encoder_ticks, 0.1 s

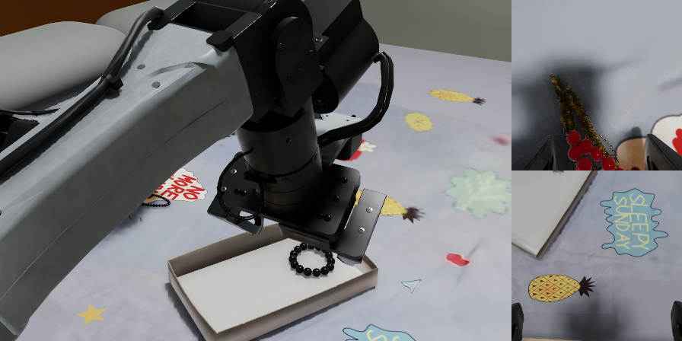R joints -12 77 97 -84 -7 -12, 274 -238 550, 45 3 -89, 3 -100 -2, 97. L joints 0 153 140 -54 -34 -56, 589 301 293, 31 56 -77, 89 -45 4, 57. Camera -104 -396 852, 76 42 -49, 49 -87 0
1909,2926,3147,1092,1970,1916,97,2051,3790,3636,1437,1666,1405,57

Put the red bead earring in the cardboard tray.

1909,2926,3147,1092,1970,1916,98,2052,3811,3642,1433,1672,1403,58
